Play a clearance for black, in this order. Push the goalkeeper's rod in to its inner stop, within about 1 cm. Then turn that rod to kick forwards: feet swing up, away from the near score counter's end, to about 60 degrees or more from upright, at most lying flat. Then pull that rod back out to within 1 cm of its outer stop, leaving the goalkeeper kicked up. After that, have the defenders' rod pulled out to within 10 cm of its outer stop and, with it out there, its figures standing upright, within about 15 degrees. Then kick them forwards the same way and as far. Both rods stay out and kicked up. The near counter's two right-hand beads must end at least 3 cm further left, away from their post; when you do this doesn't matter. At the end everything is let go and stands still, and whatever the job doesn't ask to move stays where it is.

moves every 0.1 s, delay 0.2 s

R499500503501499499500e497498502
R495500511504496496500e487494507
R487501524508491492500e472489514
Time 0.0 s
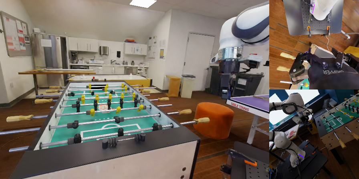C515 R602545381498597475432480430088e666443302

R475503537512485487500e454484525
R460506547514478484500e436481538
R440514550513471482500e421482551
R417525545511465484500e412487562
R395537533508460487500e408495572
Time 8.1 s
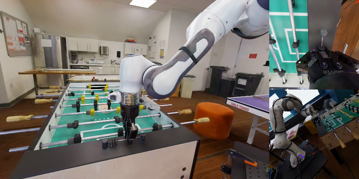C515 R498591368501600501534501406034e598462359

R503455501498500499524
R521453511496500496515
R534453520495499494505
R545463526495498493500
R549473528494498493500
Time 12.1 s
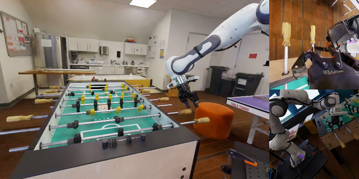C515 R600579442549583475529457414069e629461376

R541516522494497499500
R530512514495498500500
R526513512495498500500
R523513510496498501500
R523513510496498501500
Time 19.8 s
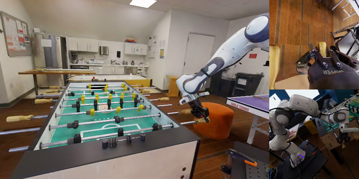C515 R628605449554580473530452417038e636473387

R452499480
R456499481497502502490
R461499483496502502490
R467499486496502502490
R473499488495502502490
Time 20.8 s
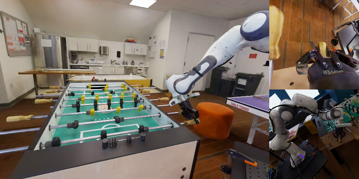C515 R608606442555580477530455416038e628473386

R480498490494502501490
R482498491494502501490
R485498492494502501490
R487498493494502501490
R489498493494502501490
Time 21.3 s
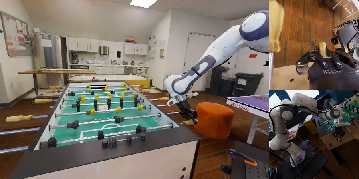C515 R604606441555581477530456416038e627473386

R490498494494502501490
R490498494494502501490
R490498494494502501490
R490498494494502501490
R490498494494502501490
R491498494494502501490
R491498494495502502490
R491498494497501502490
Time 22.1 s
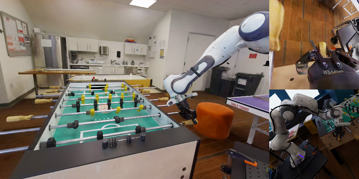C515 R604605440555580476530454416038e626474386

R491499494498501502490
R491499495498501502490
R491499495498501502490
R491499494498501502490
R491499495
R491499495
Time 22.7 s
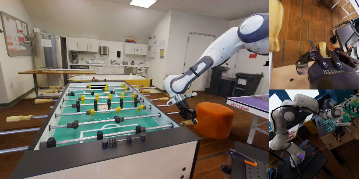C515 R604605440555579474529452417038e626475387

R491499495
R490499495505501505490
R489500496512501507490
R489500497520500510490
R488500498526500512490
R488501499530499513490
R487501499531499514490
R487500499532499514490
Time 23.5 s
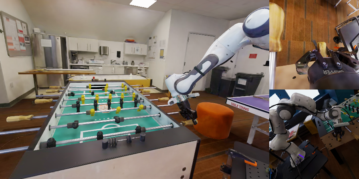C515 R604606440551585484530465411038e628469383

R487500499531498515490
R487500499531498515490
R487500499530498515490
R487499499529497515490
R487499499527497515490
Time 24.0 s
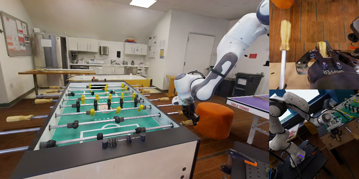C515 R603606442541589517532503405038e630459374

R487499499525497515490
R487499499523496514490
R487499498522496513490
R487499498521496513490
R487499498514496510490
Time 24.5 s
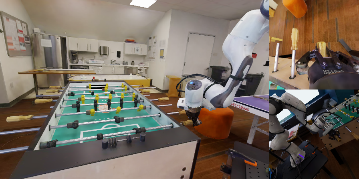C515 R603606443531582548530539413038e628455370

R488499497508496507490
R502499502503496505490
R516500507501496504490
R522500509500496503490
R534500513499496503490
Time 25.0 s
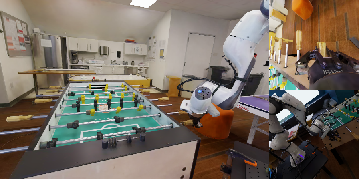C515 R603605443526576560527554421038e628455369

R541500515499496502490
R542500515499496502490
R543500516498496502490
R544500516498496502490
R541500515498496502490
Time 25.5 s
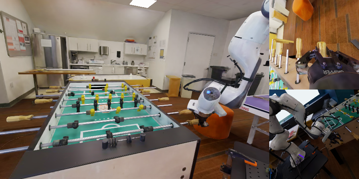C515 R615605448525575561527556421038e632455370

R541500515498496502490
R542500515498496502490
R539500514498496502490
R536500513498496502490
R530500511498496502490
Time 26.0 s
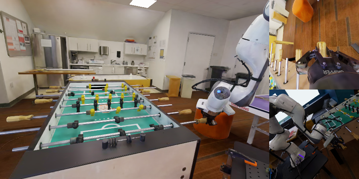C515 R632605454525575561527556421038e639456371

R524500509498496502490
R518500506498496502490
R514500505498496502490
R512500504498496502490
R510500504498496502490
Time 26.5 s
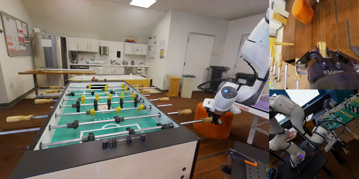C515 R642605457525575561527555421038e643457373

R510500503498496502490
R510500503498496502490
R511500504499496502490
R512500504499496502490
R513500504499497501490
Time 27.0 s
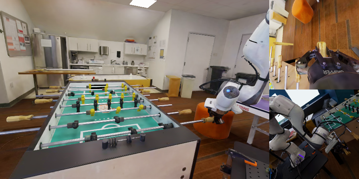C515 R645605458524575561527555421037e645457373

R513500504499497501490
R513500504
R513500504
R513500504
R513500504
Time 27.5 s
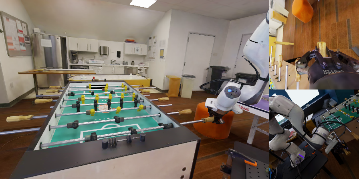C515 R645605458523576561527556421037e645457373

R513500504
R513500504
R513500504
R513500504
R513500504
R513500504
R513500504
R513500504499498500540
R513500504499498500540
R513500504499498500540
R510502499498497500537
R507505493497497500528
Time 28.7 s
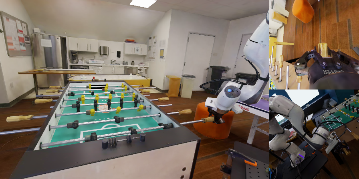C515 R646604460523575562526557422052e645457373

R504506490496497500518
R502506489496497501508
R501505489496497501500
R501505489496497501500
R501504489496497501500
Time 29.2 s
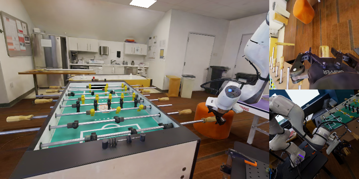C515 R648604462523574563526557422085e646458374

R501504489496497501500
R501504489496497501500
R501505489496497501500
R501505489496497501500
R503499488497498500500
R503494486497498500500
R505485481498498500500
R507476476498498500500
R507464472499499499500
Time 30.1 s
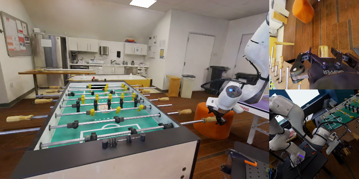C515 R648604461522575562527556422084e647457373

R507456468500500498500
R498450474504503495500
R489448480507506492500
R477454491510508491500
R468463498512508490500
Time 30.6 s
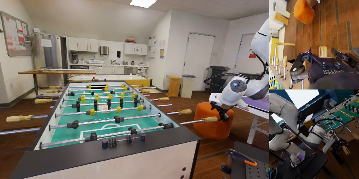C515 R649594458524574563526558422084e645451366

R463476504511507491500
R463487508510506492500
R466494511508506493500
R468504514507505494488
R467512519506505495488
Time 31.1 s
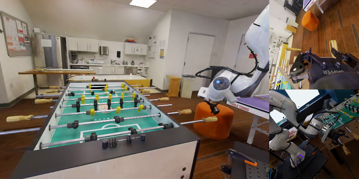C515 R635582463537561571524567430084e638448360

R467517521505504496490
R467525523504504498500
R468531523504503499500
R471534522504503499500
R475539522503503499500
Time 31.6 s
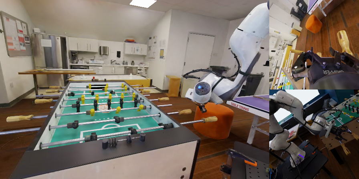C515 R622584470542552574524572435072e632453367

R478542523502503499500
R483537520
R487534520
R490530520
R492524518
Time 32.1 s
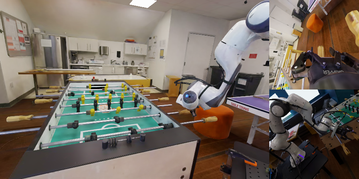C515 R614596479543550575523574437072e626465379

R493520515
R495513509
R497508504
R499504500499500498484
R499502497499499498484
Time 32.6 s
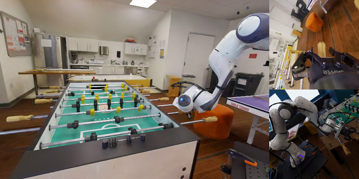C515 R611603486544550575521575437072e625473385

R500501496499499498487
R500501496
R500501496
R500501496
R500501496
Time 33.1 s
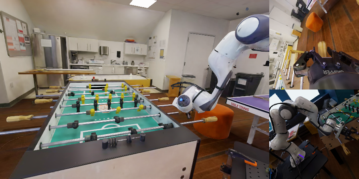C515 R611604486544550575521575438056e625474386

R500501496
R500501496
R500501496
R501501496
R502501496500500499462
R502500497500501499462
R502499498500501499465
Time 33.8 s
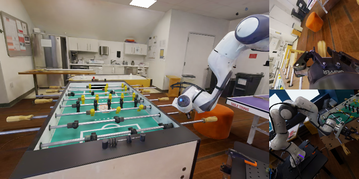C515 R610604486543550575523574437055e624474386

R502499499500501500475
R502499499500501500481
R502499499500501500481
R502499499500501500481
R502499499
R502499499
R502499499
R502499499
R502499499
R502499499
R509499502494501497490
R517499504488501495490
R526500507482501493490
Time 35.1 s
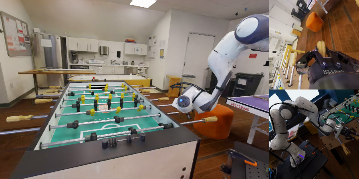C515 R610604485544550575523574437037e624474386

R533500510478500493490
R537500511475499493490
R538500511474499493490
R537500511474499493490
R536500511475499492490
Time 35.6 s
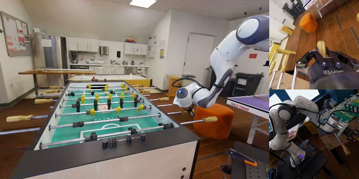C515 R619605488551562560529554421037e628474387

R535500511475500492490
R535500510475500492490
R536500511474500491490
R537499511474500491490
R538499512474500490490
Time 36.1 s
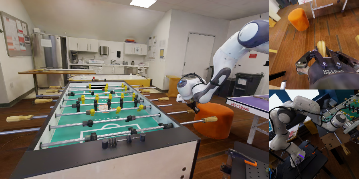C515 R631605491557572538533523408037e633477390

R539499512474500490490
R540499512473500490490
R539499512474500490490
R531499510480500492490
R529499509482500493490
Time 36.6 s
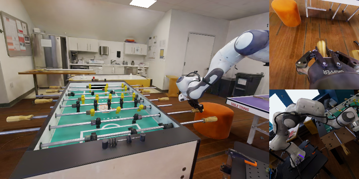C515 R642605495565574515534489407037e635486394

R527499509484500493490
R526499508484500493490
R523500507487500494490
R520500507488501495490
R519500506490501495490
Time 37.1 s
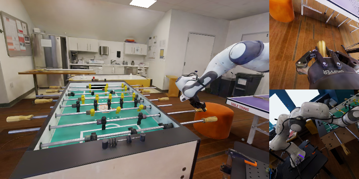C515 R649605497570571501533469411037e634496398

R518500506490501495490
R518500506490501495490
R519500506491501495490
R517500506493501496490
R515500505496501497490
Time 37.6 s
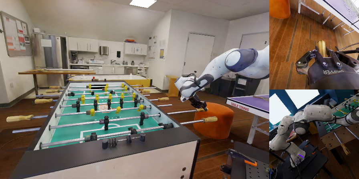C515 R653605498573568493532457415037e633504400

R513500504498501498490
R511500504
R510500504
R510500504
R510500504
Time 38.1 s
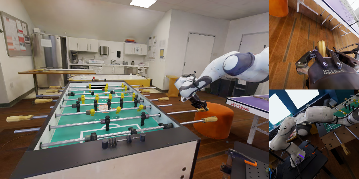C515 R654604498574566490531453417037e632508400

R510500504
R510500504
R509500503
R507500503
R505500502
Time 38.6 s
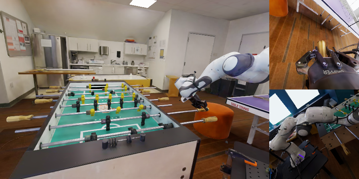C515 R655604499574566489531452418037e632509400

R503500501
R502500501
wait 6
R501501501507501502490
R501501501513501504490
R501501501520500507490
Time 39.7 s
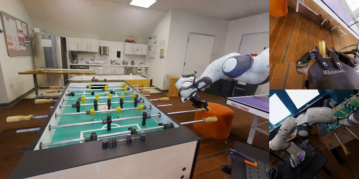C515 R656604499575566489530452418037e633510401

R499501502525498509490
R497501501528497512490
R492501499530496513490
R488501498531495514490
R485500497531495514490
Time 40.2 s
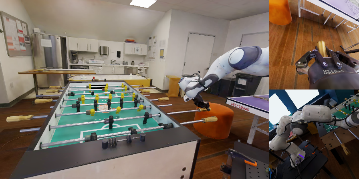C515 R660605501572570501528472408037e638499399

R482500496530495514490
R481500495529494514490
R480500495528494515490
R479499494528494515490
R479499494527494515490
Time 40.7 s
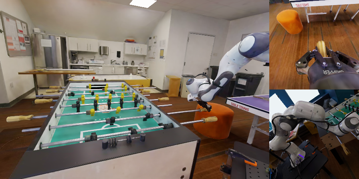C515 R661605502565571528530510405037e643485394

R478499493526493514490
R477499493524493514490
R476499492523493513490
R476499492521493512490
R476499491520493511490
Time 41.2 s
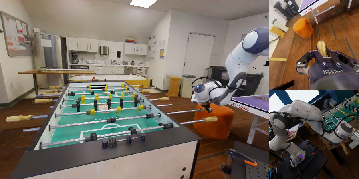C515 R662605503557562554527547416037e644480392

R476499491512493509490
R476499490506494506490
R476499490501494504540
R476499490499495503540
R477499490499495503540
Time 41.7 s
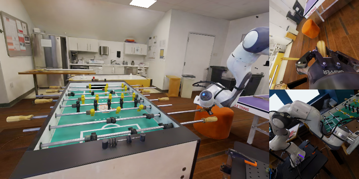C515 R662604504551554567524566429037e643479391

R481500489498495503537
R486500488498496503528
R489500488498496503518
R489500488498496503508
R489500488498496502500
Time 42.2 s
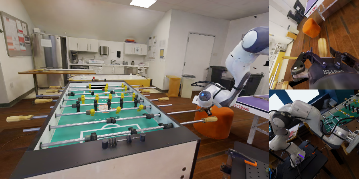C515 R659604504550553568525567430081e642479391

R489500488498497502500
R489500487498497503500
R489500487498497503500
R489500487498497502500
R489500487498496502500
R489500487498496502500
R490496484498497502500
R492493481498497503500
R494486475498497503500
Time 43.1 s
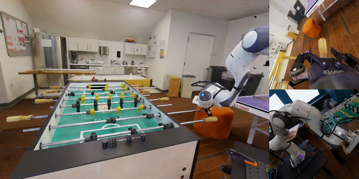C515 R658604504549553569525567430084e642478391

R496479468497497502500
R497471463497497502500
R498465460497497503500
R497456460497496503500
R496450461496496503500
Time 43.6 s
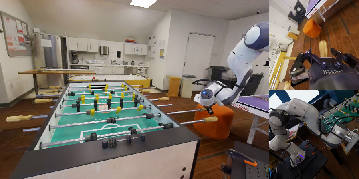C515 R660599502550552569525568431084e643474388

R494452464496496503500
R493456467495496503500
R493473469494497503500
R492488471494497503500
R492500472494497502500
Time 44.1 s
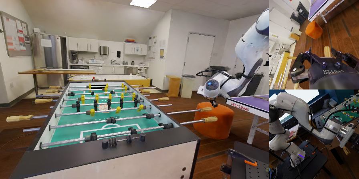C515 R661581499549551571525570433084e643463379

R492506474493497502500
R492507476494497502500
R492505478494497502500
R492504479494497502500
R492504479494497502500
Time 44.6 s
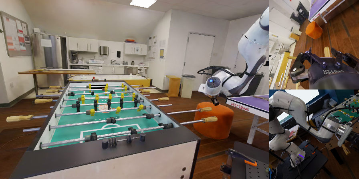C515 R661578497549551571525569432084e643460376

R492504479495498503500
R492504479495498503500
R492504479495498503500
R492504479495497503500
R492504479495497503500
R492504479495497503500
R491504479495497503500
R491504479495497503500
R493502481495498502500
R494502483496498502500
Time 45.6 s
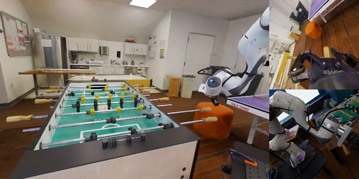C515 R661579496548552570525569432084e643460376

R494502484496498501500
R494503485496498501500
R494503485496498501500
R494503485496498501500
R494503485496498501500
R494503485496498502500
R495502487497499502500
R497500491
